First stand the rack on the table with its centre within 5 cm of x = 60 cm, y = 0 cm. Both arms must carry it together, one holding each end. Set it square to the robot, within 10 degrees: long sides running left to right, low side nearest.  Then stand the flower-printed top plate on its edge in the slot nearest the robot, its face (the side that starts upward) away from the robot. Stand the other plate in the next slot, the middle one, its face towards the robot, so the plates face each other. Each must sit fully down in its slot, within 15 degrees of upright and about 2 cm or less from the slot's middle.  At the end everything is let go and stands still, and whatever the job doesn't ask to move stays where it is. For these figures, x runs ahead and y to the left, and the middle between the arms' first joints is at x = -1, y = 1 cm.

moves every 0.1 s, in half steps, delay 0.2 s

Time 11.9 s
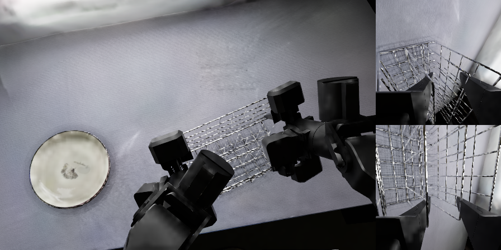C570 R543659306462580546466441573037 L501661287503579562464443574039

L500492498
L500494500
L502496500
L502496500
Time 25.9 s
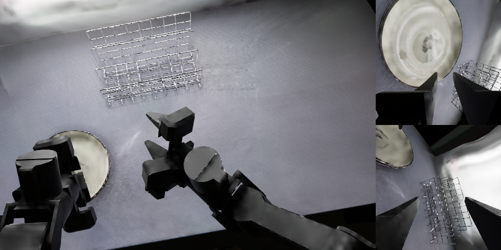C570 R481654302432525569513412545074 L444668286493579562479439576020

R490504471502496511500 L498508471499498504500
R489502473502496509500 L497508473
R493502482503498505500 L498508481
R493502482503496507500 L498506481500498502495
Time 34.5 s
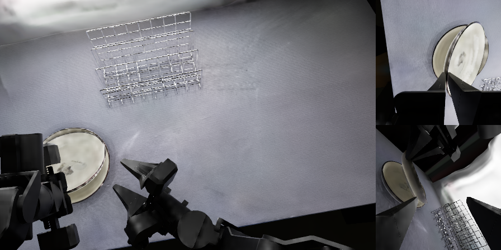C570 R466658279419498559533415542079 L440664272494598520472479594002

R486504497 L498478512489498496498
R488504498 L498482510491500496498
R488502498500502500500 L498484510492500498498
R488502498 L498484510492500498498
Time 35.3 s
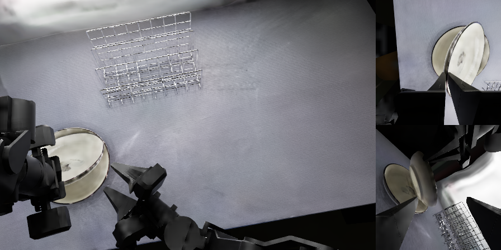C570 R462659279420498561533415541079 L440659275498600505470495595002

R492500500 L499490506496500499498
R492502498 L498490508494498499498
R492504498 L498488508496500497498
R492502498 L498488508496500499498
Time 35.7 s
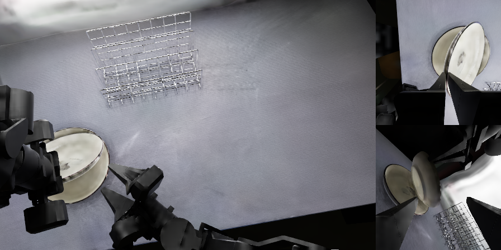C570 R461660278421498561534415540079 L439657276499600500470500596002

R492502498500502500500 L498490508494500499498
R492500498 L498488508494500499498
R492502498 L499490506
R492502498 L498490508496500499498
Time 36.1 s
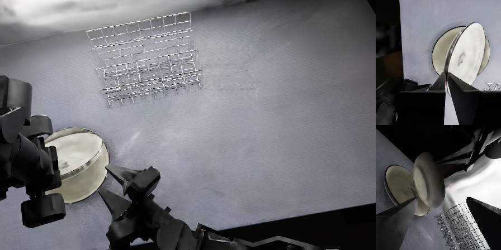C570 R459661278422498562534415540079 L439656278501600495470505595002

R492504498 L498490508496500499498
R492502498502502500500 L499490506496500499498
R496502499 L499494504
L500496502
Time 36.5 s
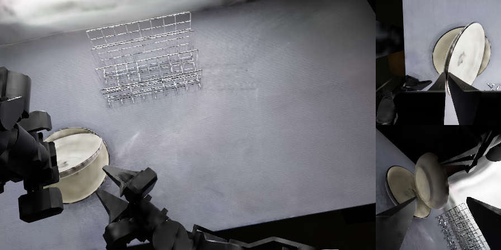C570 R458661278422498562534415540079 L439655279502600492470508595002

L499496504
L500496502
L500496502
hold
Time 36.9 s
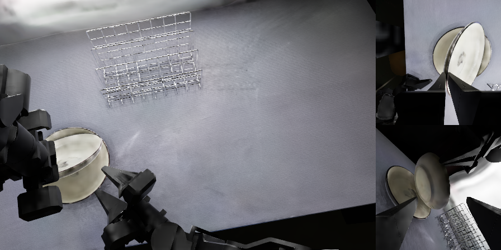C570 R458661277422497563534415539079 L439655279502600491470509595002

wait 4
R493500507
R487498512
R483498515502502500500
R483502513
R483498513502500498500
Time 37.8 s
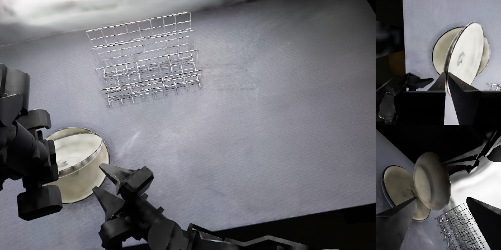C570 R455661279423497563535415538079 L439654279502600492470508595002

R485500513
R488498510502502498500
R490500508
R490498508
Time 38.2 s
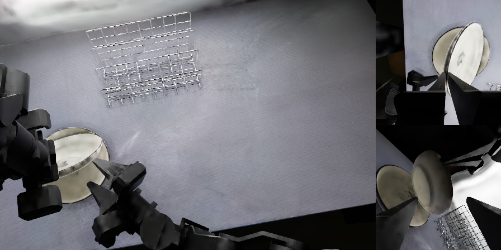C570 R452661282423497563534414537079 L439654279502600492470508595002

R490498510
R490498508
R493500507
R493500505
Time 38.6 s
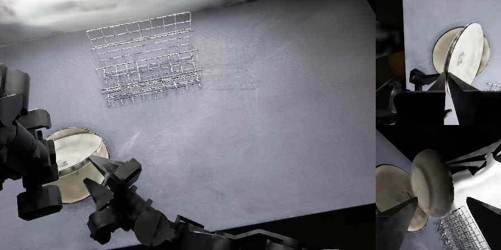C570 R450661283423497564534413537079 L439654279502600492470508595002

R493502505
R493500505
R493498505
R493498507
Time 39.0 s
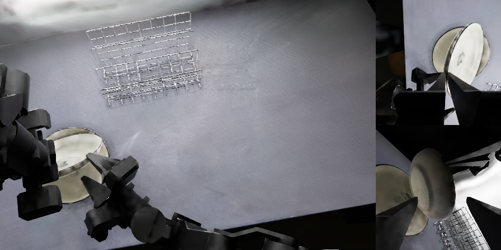C570 R449661284423497564534413537079 L439654279502600492470508595002

R493500507
R493500507
R493498507
R495498505
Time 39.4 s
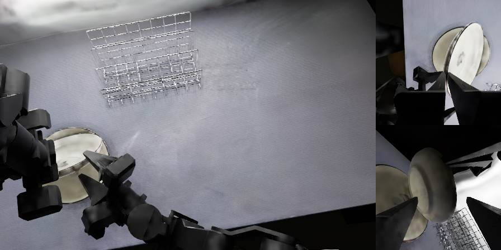C570 R448661286423497564534413537079 L439654279502600492470508595002

R495500503
R495500503
R497500504
hold
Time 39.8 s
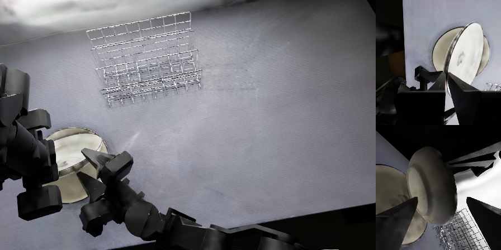C570 R447661287423497564534413537079 L439654279502600492470508595002

R498500500502500500460
R498500500502500500460
R498500498500498500460
R500500500500500500460
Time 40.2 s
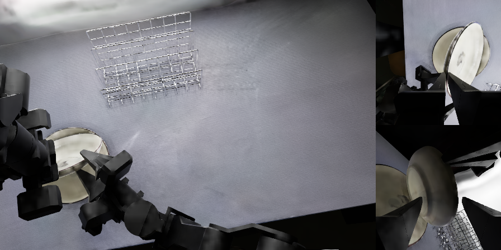C570 R446661287423497564534413536045 L439654279502600492470508595002

R500498500500500500460
R500498500500500500460
R500498500500500502460
hold
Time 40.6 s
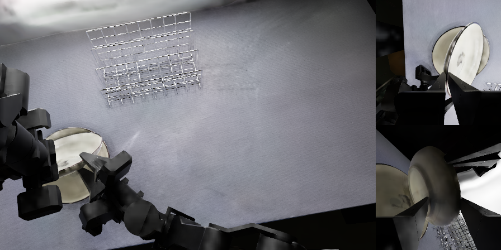C570 R446661287423497564533413537044 L439654279502600492470508595002

hold
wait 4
R500498500 L500500500500500500520
R498496498502498502490 L500502500500500498520
L500496500502500498517
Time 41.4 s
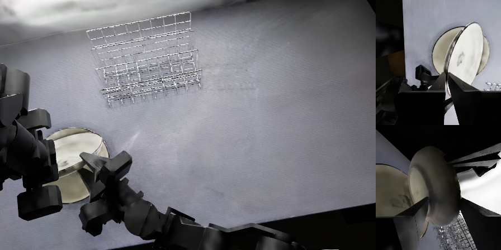C570 R446662287423497564534413537044 L439654279502600492470508595005

L502490502504500501500
L500482502510502502500
L496476501516504503500
L487480491520504504500
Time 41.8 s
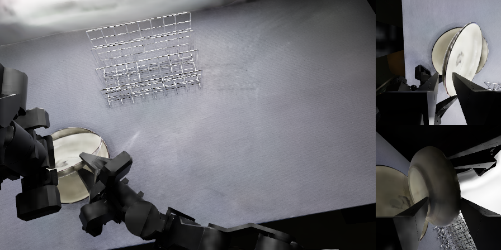C570 R446661286423496563534413537044 L439653279502600495470505595022

L483486484524504505500
L486494487518502504500
R502496502 L484498487515502505500
R503492505 L483500482517504506500
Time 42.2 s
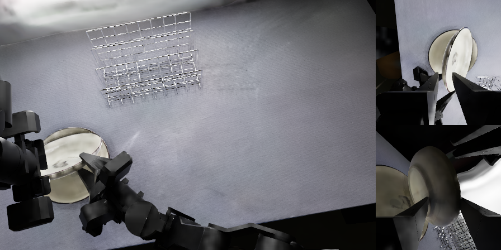C570 R446661286423496563534413537044 L436649277499600510473491596022

R503492505 L482502480518504504500
R505484505 L487506485514502503500
R507476507 L492510488511502504500
R507474507 L496510489511502504500
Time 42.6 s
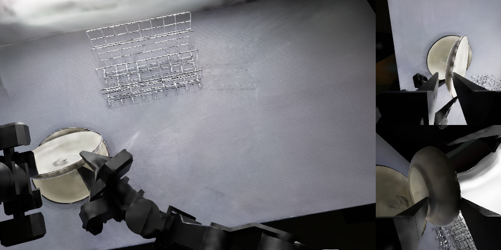C570 R447659287423496563534413537044 L432650274496598520475480595022

R508474510 L500512492510502502500
R510476510 L502514492506500501500
R510474510500502498490 L505516495506500501500
R507482507 L503510496
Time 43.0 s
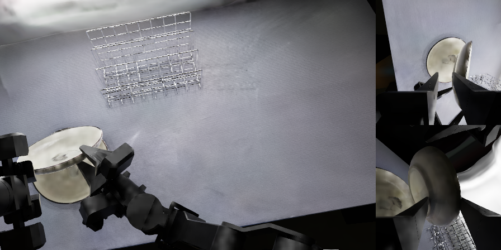C570 R448654289423496563534413536044 L432652272495596526477473593022

R509484508498500498490 L505510497504502501500
R514480511497500495490 L503510495
R516478513495502493490 L505514495504500501500
R516480513497502493490 L503512496506500501500
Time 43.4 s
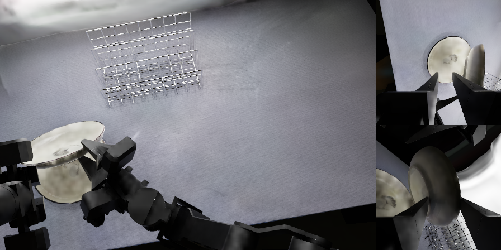C570 R451650291423498564533413537044 L433654271494596529478471593022

R516478513497502495490 L503514496
R516480513495502493490 L503512496506502501500
R516480511495502493490 L505512495
R516478511495502493490 L505512495506500501500
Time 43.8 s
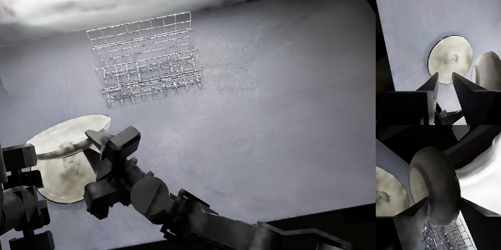C570 R454646294424504565529413539044 L434657270494595532478467592022

R511486508 L503508496
R512484511496502497490 L501508496
R516484513497502495490 L503510496504502501500
R517478516495504493490 L503512496
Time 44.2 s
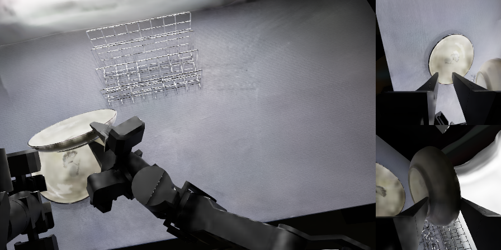C570 R456643296425508566526412541044 L435659269493594535479465591022

R518476514495504493490 L503512496504500501500
R511484508 L503508496
R511486508496500497490 L503508496504500501500
R514484511495502495490 L503510496506502501500
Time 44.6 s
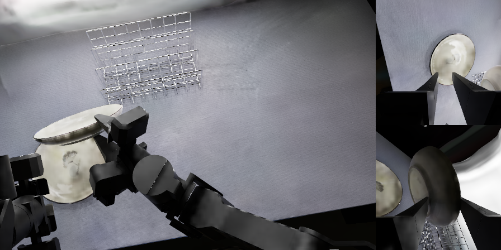C570 R459640299427513567523413543044 L435661269493593537480462590022

R516478513495502493490 L503514495
R518478514495504493490 L503512496504500501500
R511486508 L503508496
R511488508496502497490 L503510496504500501500
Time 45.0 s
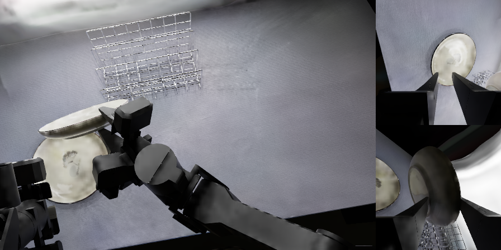C570 R462636301429519568520413545044 L436663268492591540481459589022

R514482511495502495490 L503510496
R518478514495502493490 L505512497504502501500
R518478514495504495490 L503512495506502501500
R511486508 L503510496
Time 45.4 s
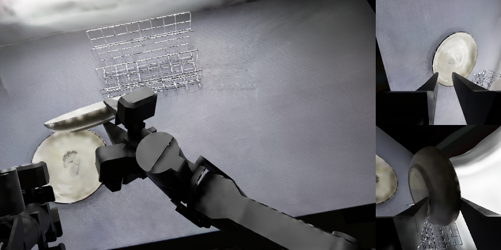C570 R465633303431523568518414547044 L436665267492590542481457588022

R512488511495502497490 L503510496
R516484513495502495490 L503508496504500501500
R519478516493504493490 L503512495506500501500
R517480516493504493490 L503512496
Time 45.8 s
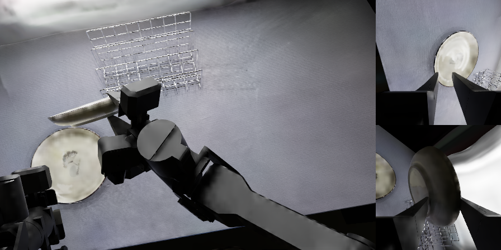C570 R468631306432528568516415550044 L437667266492589545482455587022

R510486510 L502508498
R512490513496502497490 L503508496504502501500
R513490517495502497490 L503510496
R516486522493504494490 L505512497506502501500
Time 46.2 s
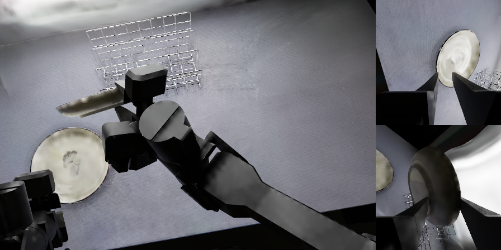C570 R470628308435533569513416552044 L437669266492588547483452586022

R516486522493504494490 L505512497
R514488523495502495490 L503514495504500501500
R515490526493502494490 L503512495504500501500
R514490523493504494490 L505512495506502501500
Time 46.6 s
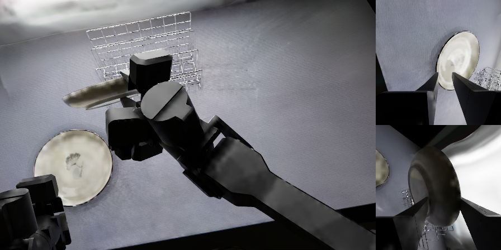C570 R473625313438538569512418556044 L438671265491586550484449585022

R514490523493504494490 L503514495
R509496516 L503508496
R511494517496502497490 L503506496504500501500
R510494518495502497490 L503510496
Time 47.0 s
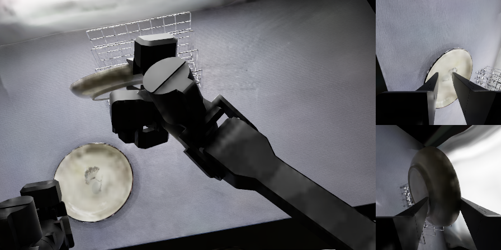C570 R476624317441543568510420559044 L439673264491585552485447583022

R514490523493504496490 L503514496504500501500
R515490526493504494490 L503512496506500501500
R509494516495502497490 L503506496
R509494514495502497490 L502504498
